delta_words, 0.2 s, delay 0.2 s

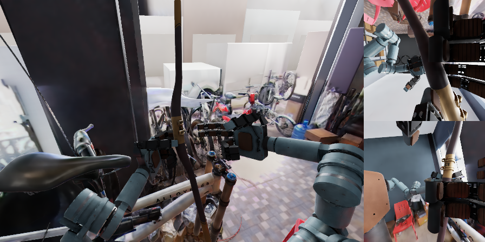R 102 241 407, -84 -17 -51, 49 -65 -59, 143, tips -78 -43 124, -125 -204 92, -99 -215 89, -14 -81 61, 5 -92 53. L -10 291 444, 95 -24 -18, 25 30 92, 32, tips -72 81 102, -78 128 113, -50 129 109, -12 82 60, 8 92 53. Base. Head -15 25. Camera 1697, 0 44 90, 100 1 0

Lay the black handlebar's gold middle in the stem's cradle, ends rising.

R left 8 down 17 away 6 tipaway 3 cw 3 tipright 1 open 2t501499500i500500500m500501501r500500501 L close 32t500500500m500500500 B500500500 E500501
